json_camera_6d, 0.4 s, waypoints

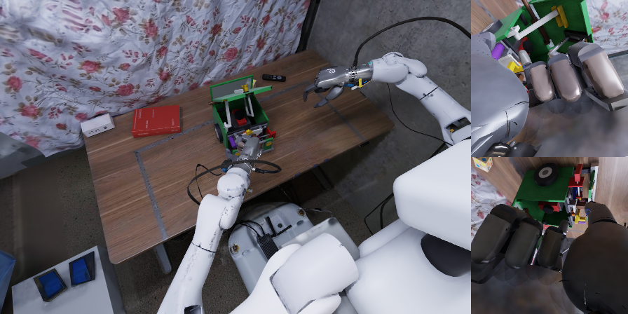R 302 -219 923, -30 47 83, 83 56 -1, 34, tips -65 -140 232, -63 -184 231, -25 -142 141, -5 -144 132, 11 -151 128. L -13 -42 864, -63 -44 64, 70 -68 23, 35, tips -72 142 216, -73 188 220, -35 149 126, -22 154 116, -3 163 109. Camera 963, 0 -51 -86
{"right": {"position": [0.302, -0.219, 0.923], "rotation": [0.465, -0.687, 0.558, 0.832, 0.555, -0.010], "gripper": 0.034, "thumb": [-0.065, -0.140, 0.232], "index": [-0.063, -0.184, 0.231], "middle": [-0.025, -0.142, 0.141], "ring": [-0.005, -0.144, 0.132], "little": [0.011, -0.151, 0.128]}, "left": {"position": [-0.013, -0.042, 0.864], "rotation": [-0.334, -0.589, -0.736, 0.697, -0.680, 0.227], "gripper": 0.035, "thumb": [-0.072, 0.142, 0.216], "index": [-0.073, 0.188, 0.220], "middle": [-0.035, 0.149, 0.126], "ring": [-0.022, 0.154, 0.116], "little": [-0.003, 0.163, 0.109]}}

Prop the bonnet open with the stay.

{"done": true}
